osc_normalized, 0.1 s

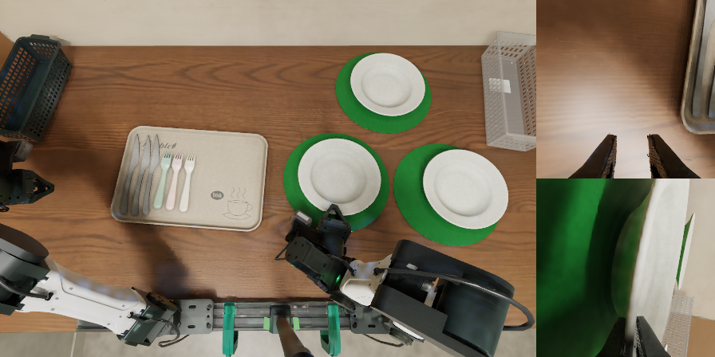R 241 -133 37, 89 -22 -41, 40 -9 91, 7. L 269 523 122, 27 -25 -93, 0 -97 26, 22. Camera 63 34 785, 33 -1 -95, 0 -100 1

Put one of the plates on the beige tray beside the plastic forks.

[0.000, 0.007, 0.021, 0.016, 0.010, 0.012, 1.00, 0.000, 0.000, 0.000, 0.000, 0.000, 0.000, 0.54]
